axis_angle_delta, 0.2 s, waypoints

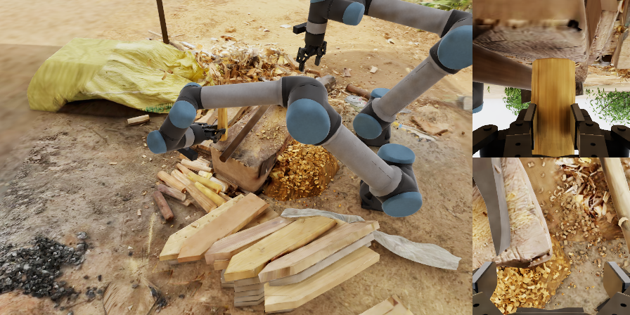R 331 -188 325, 2 -1 -100, -66 -75 -1, 85. L 636 161 208, -50 -80 -33, 85 -53 0, 26. Camera 345 1185 1012, 16 -73 -67, -98 -21 0

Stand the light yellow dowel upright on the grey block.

left position: 0.1 -0.1 -1.3; rotation: -0.08 -0.30 -0.95 0.4; gripper: 0.0
